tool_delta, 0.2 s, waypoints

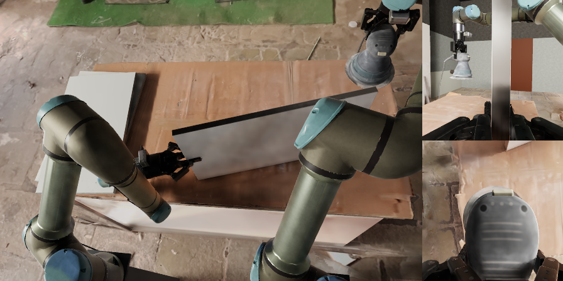R 403 790 719, 0 100 1, -98 0 22, 75. L -191 890 405, 99 -2 15, 15 1 -99, 20. Camera 1073, -14 88 45, 99 16 0

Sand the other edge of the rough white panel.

R477493574500500509460 L500500500500500500480
